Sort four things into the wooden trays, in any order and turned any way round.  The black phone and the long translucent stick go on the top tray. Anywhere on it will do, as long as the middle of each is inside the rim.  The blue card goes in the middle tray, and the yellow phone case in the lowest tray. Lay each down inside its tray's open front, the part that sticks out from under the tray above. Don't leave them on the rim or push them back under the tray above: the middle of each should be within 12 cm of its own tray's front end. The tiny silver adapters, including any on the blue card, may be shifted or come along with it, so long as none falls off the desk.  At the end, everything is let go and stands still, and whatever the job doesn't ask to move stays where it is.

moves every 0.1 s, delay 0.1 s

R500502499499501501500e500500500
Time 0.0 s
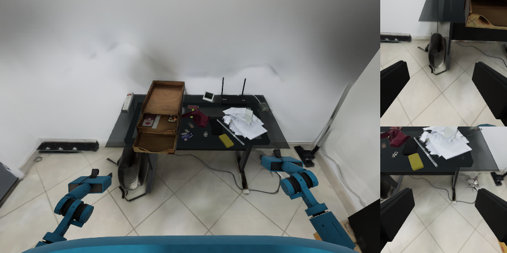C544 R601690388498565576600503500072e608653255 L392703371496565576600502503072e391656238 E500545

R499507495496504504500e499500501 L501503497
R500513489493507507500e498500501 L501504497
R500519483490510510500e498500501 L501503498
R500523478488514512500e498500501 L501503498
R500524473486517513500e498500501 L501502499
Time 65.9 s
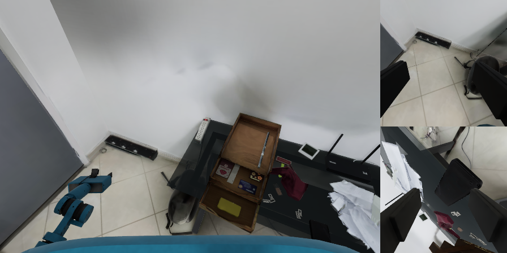C545 R636718280552572545424564486056e624637181 L388705367496565576600502504072e388659234 E500545

R502528485498491482500e513506518
R503522489500488480500e512506520
R504515492502485480500e512505519
R504510495505482481500e513503518
R503505499507480482500e512503518
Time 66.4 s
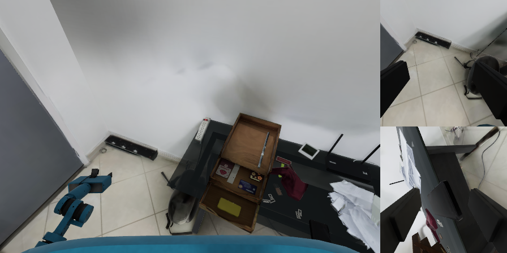C545 R638729273562549561457587475056e630640190 L388705367496565576600502504072e388659234 E500545

R500501501508478484500e511503518
R497499501508477487500e510502516
R496498502507478490500e509501514
R494498501506480492500e507501512
R496498500504484494500e506501510
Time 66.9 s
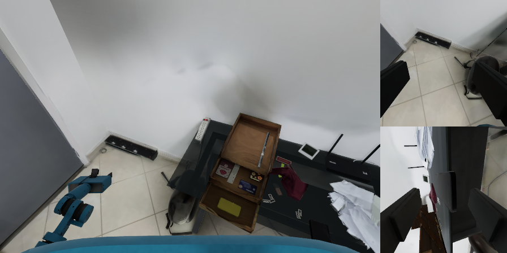C545 R636728274540525588487597478056e635641198 L388705367496565576600502504072e388659234 E500545

R496499499503487496500e505500507
R498499500502493498500e502500504
Re501500501
hold
hold
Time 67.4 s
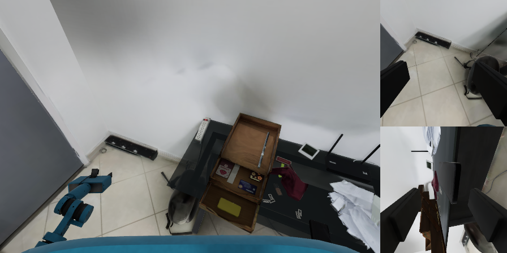C545 R635728274530521593494598480056e636642203 L388705367496565576600502504072e388659234 E500545

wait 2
R505509517e497506511
R515524549e490516532
R518522556e489517537
R508508529e495507519
R501500507
hold
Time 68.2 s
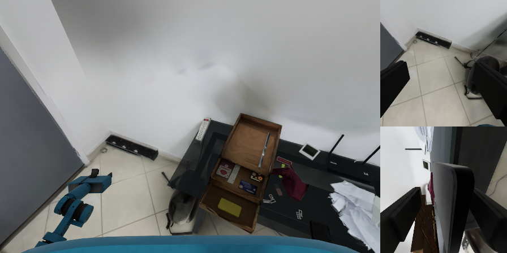C545 R641735291530521593494598480056e633646212 L388705367496565576600502504072e388659234 E500545

hold
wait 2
R499497500500500500481
R499495500500500500481
R500493500499500500480
R500492500499500500486
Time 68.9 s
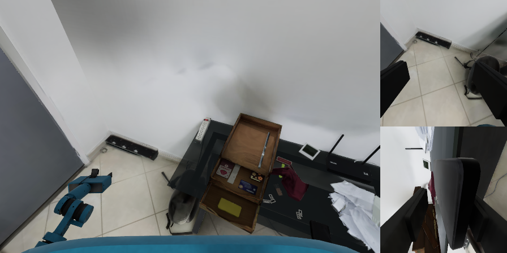C545 R640734291529522593493598480036e635645211 L388705367496565576600502504072e388659234 E500545

R501490501500500500485
R501488501500500500489
R501491501500500500492
R501494500500500500495
R500497500500500500484
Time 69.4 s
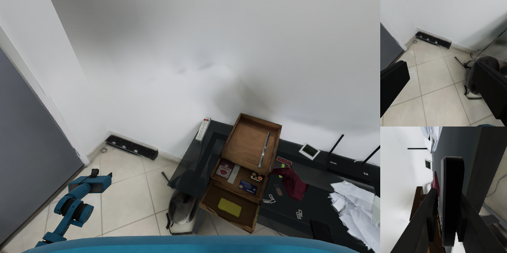C545 R640729291529522593493598479016e640642210 L388705367496565576600502504072e388659234 E500545

R501500500500500500485
R500500500500500500491
R500500500500500500491
R500500500500499499491
R499493501
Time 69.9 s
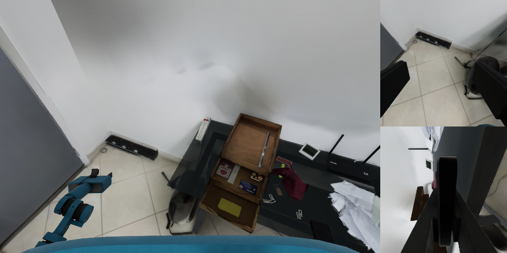C545 R640728291529522593494598479010e642641209 L388705367496565576600502504072e388659234 E500545

R499486501
R499486503
R498488506500501500491
R489482518
R482475528501501501491
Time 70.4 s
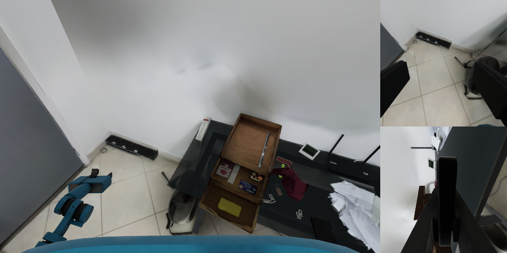C545 R637721295530522593494597478010e646639209 L388705367496565576600502503072e388659234 E500545

R479471534501502501491
R477469537
R476468538501502501491
R477468538
R476468538500502500491
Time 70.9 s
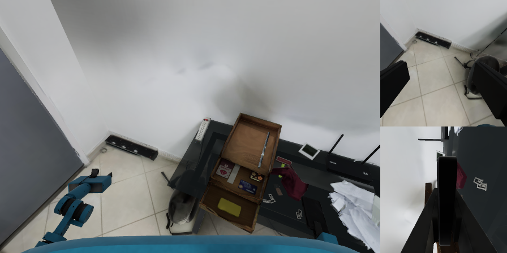C545 R625704315533522592493598479010e646639213 L388705367496565576600502504072e388659234 E500545

R476468538
R475468538501502501491
R476468538
R476469538501502501491
R475468538501503501491
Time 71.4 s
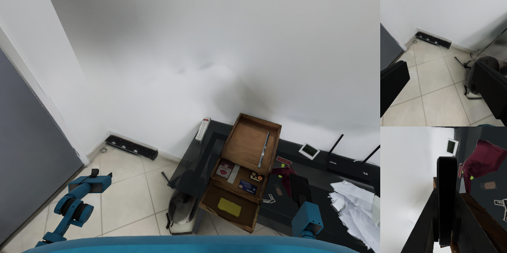C545 R612687335536522591493598479010e639645223 L388705367496565576600502504072e388659234 E500545

R475468538
R474467539500502500491
R477469536
R478472534501501501491
R483478526
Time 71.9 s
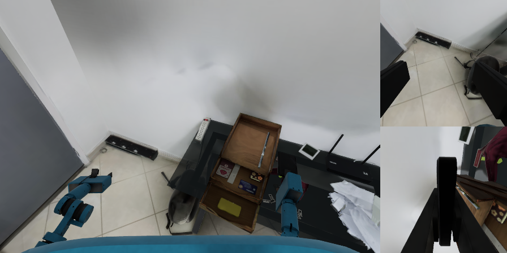C545 R600671355540522589492598479010e627651237 L388705367496565576600502504072e388659234 E500545

R487482520501501501491
R493492510
R497498503
hold
hold
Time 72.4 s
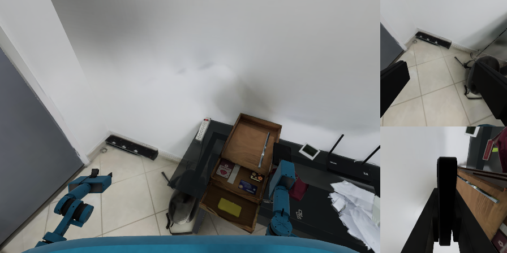C545 R596667360540522589491598480010e621653245 L388705367496565576600502504072e388659234 E500545

hold
R498503502e498500503
R491512509e492501510
R482522518498500501491e483501520
R475528526e476501529
R472530531499500500491e472499534
R472527534499501500491e468496538
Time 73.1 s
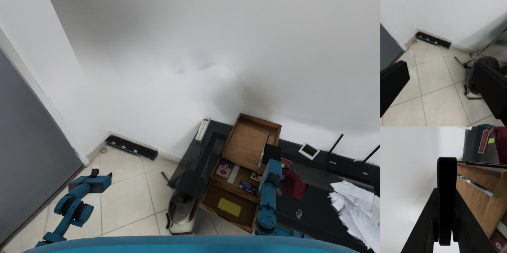C545 R588678369540524588491597478010e614652253 L388705367496565576600502504072e388659234 E500545

R474522537e466493539
R479514536501502499491e467490537
R485508533502503499491e469489534
R488502529502502499491e474489528
R493497523502502499491e480490521
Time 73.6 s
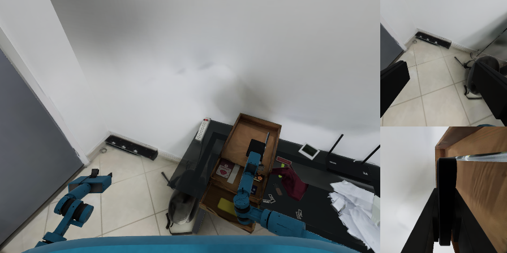C545 R577688388544523587490597479010e597648272 L388705367496565576600502504072e388659234 E500545

R496497514e488494512
R498498505e496498504
hold
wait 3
R499509500e494500500
R498527500e483499501
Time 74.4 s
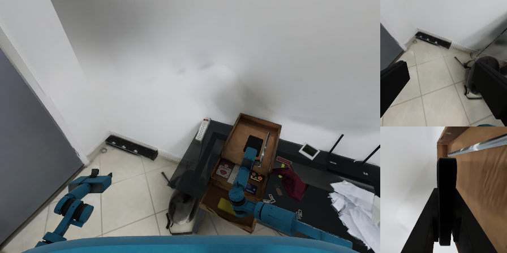C545 R576688392545522586490598481010e591646276 L388705367496565576600502504072e388659234 E500545

R499537500e475498501
R500527499e480498501
R500510499e491499500
hold
hold
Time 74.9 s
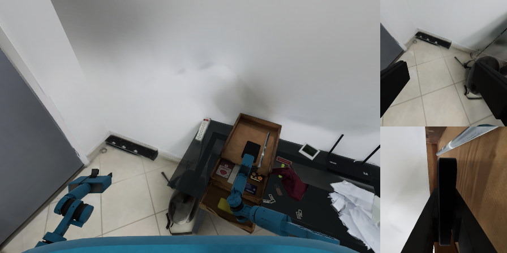C545 R576699392545522587490598480010e585646276 L388705367496565576600502504072e388659234 E500545

hold
hold
R500500500501500500514
R500500500500500500513
R500500500500500499507
hold
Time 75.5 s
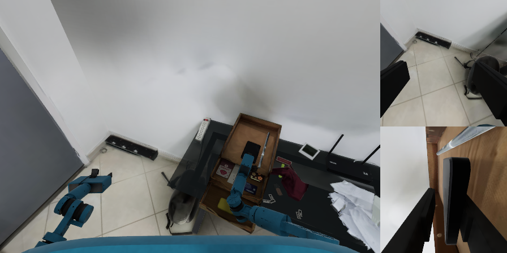C545 R576699392545521587491598481023e585646276 L388705367496565576600502504072e388659234 E500545

hold
hold
R501500503494500504509
R502501506488500507509
R503500507487500507513
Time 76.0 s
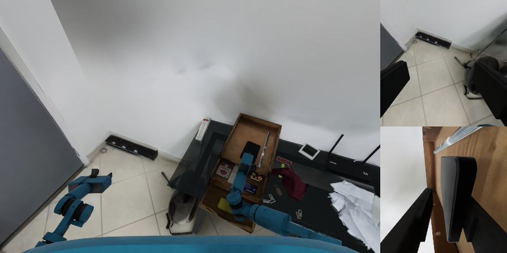C545 R575699392544529585487596474030e587646277 L388705367496565576600502504072e388659234 E500545

R504501506486500507510
R503501504489500506508
R502499504493500505505
R499500497497501502500
R496500490
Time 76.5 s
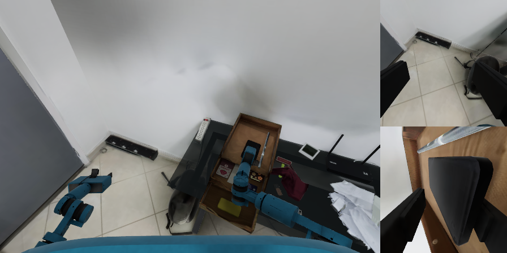C545 R577699394540549577478587456046e593645278 L388705367496565576600502504072e388659234 E500545

R493502487
R493501488
R493501488
R493501487
R494501488
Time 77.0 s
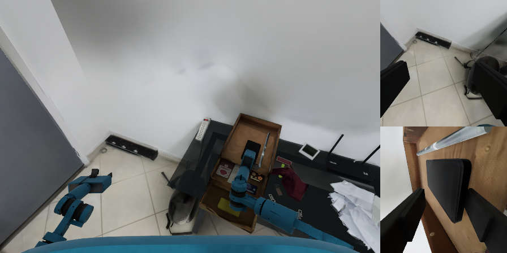C545 R574700387541549577477587456046e593647275 L388705367496565576600502504072e388659234 E500545

R494501490
R495500490
R495492489
R494486489
R493480488
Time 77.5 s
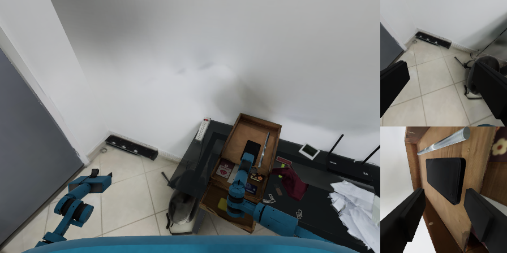C545 R570697382540549577477587456046e593649271 L388705367496565576600502504072e388659234 E500545

R492476486
R493480488
R495485491e504500499
R497492495e504500501
hold
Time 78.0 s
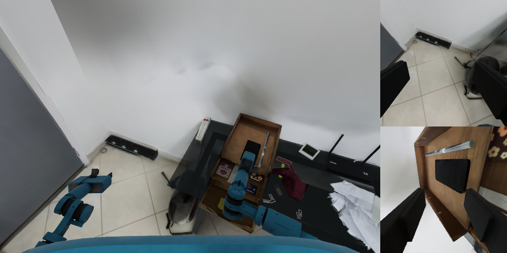C545 R567686376540549577477587456046e594650269 L388705367496565576600502504072e388659234 E500545

hold
hold
hold
hold
hold
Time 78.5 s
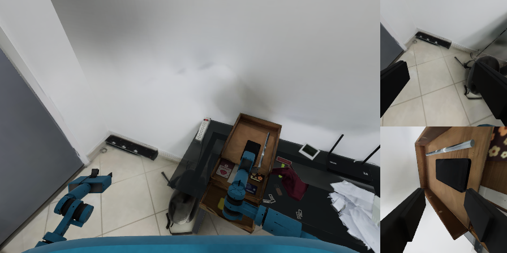C545 R567686376540549577477587456046e594650269 L388705367496565576600502504072e388659234 E500545

hold
hold
hold
hold
hold
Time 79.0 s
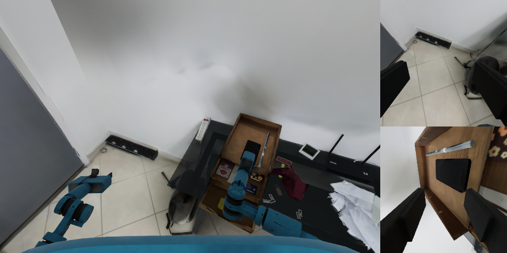C545 R567686376540549577477587456046e594650269 L388705367496565576600502504072e388659234 E500545

hold
hold
hold
hold
hold
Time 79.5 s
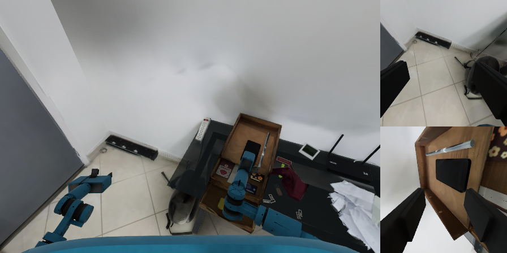C545 R567686376540549577477587456046e594650269 L388705367496565576600502504072e388659234 E500545

done
